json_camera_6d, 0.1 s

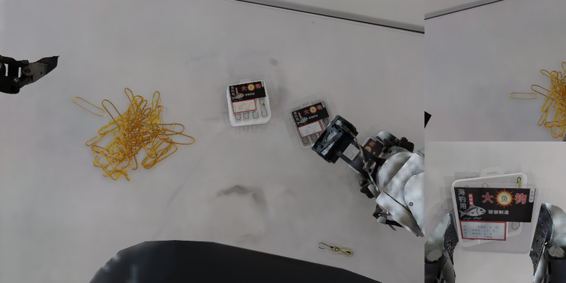R 279 33 1023, 1 -13 99, 59 -80 -11, 67. L -279 -145 855, 37 -60 71, 90 43 -10, 120. Camera 1032, 0 -23 -97
{"right": {"position": [0.279, 0.033, 1.023], "rotation": [-0.808, -0.586, -0.069, 0.590, -0.800, -0.114], "gripper": 0.067}, "left": {"position": [-0.279, -0.145, 0.855], "rotation": [0.244, -0.676, -0.696, 0.896, 0.432, -0.105], "gripper": 0.120}}

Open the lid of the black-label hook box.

{"right": {"position": [0.275, 0.038, 1.021], "rotation": [-0.823, -0.564, -0.060, 0.564, -0.802, -0.198], "gripper": 0.062}, "left": {"position": [-0.279, -0.145, 0.855], "rotation": [0.244, -0.676, -0.696, 0.896, 0.432, -0.105], "gripper": 0.120}}
